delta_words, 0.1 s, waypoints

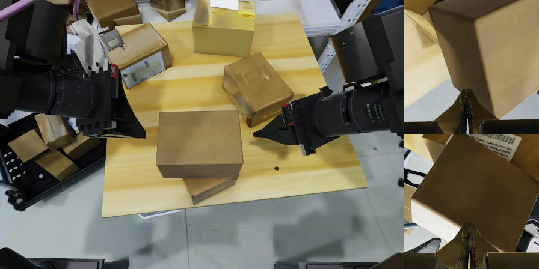R 104 373 187, -46 84 29, 30 45 -84, 0. L -109 368 188, 59 76 28, 81 -56 -18, 0. Camera 548, 0 90 44, 100 0 0

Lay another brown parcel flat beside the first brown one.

R left 12 down 31 tipnear 1 L right 8 down 32 tipnear 1 ccw 1
